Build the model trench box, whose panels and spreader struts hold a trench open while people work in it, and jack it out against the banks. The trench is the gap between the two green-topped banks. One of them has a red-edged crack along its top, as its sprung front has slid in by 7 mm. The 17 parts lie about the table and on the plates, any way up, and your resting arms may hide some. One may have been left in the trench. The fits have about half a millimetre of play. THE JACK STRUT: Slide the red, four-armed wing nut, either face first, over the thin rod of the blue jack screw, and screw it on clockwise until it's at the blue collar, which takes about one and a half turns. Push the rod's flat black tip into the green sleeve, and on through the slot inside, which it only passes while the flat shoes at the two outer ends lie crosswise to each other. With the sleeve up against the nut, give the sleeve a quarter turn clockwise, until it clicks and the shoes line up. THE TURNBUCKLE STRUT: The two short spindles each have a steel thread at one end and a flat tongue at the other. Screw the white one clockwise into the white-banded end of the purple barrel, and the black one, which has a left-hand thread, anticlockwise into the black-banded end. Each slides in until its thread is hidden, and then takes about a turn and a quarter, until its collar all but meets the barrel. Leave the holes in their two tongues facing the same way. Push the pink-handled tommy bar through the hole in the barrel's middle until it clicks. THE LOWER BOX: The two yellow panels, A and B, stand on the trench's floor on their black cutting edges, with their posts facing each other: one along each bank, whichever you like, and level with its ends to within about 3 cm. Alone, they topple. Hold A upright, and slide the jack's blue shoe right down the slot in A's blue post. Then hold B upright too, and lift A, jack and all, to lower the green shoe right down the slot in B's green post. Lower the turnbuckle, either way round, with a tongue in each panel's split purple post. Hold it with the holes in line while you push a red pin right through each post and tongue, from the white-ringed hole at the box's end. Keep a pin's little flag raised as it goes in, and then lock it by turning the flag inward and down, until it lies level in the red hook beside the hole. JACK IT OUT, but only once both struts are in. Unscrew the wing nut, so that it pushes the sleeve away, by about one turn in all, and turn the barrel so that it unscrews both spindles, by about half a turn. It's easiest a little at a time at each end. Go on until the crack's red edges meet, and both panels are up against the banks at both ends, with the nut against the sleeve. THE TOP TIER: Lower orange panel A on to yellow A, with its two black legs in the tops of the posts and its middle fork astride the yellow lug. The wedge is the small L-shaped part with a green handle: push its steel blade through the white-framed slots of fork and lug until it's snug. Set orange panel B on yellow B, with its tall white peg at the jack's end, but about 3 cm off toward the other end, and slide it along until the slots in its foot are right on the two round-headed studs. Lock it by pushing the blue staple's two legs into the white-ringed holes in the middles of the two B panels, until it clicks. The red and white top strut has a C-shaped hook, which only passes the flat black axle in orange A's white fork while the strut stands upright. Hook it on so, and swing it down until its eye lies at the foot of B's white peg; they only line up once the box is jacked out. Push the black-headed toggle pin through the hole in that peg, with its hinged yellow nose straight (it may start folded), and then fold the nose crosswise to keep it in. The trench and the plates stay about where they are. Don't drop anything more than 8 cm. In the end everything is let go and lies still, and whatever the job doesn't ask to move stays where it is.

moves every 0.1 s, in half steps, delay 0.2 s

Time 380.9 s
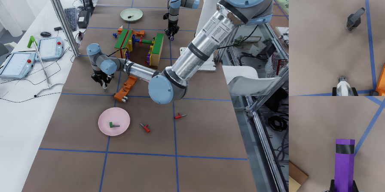C555 R558747582500600500590500543031 L431741446499600502599501487029

L500508500
L500508500
L500506500
L500506500
